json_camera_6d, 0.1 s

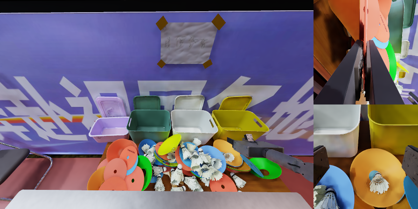R 449 201 598, 1 2 100, 100 2 -1, 78. L -255 500 520, 28 -43 86, 22 -84 -49, 2. Base. Camera 793, -1 -79 -61
{"right": {"position": [0.449, 0.201, 0.598], "rotation": [0.023, -0.999, 0.024, 1.000, 0.023, -0.011], "gripper": 0.078}, "left": {"position": [-0.255, 0.500, 0.520], "rotation": [-0.934, -0.330, 0.137, 0.225, -0.841, -0.492], "gripper": 0.002}, "base": [0.000, 0.000, 0.000]}

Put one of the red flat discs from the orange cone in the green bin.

{"right": {"position": [0.449, 0.201, 0.598], "rotation": [0.023, -0.999, 0.025, 1.000, 0.023, -0.012], "gripper": 0.078}, "left": {"position": [-0.256, 0.492, 0.513], "rotation": [-0.933, -0.333, 0.134, 0.231, -0.843, -0.485], "gripper": 0.000}, "base": [0.000, 0.000, 0.000]}
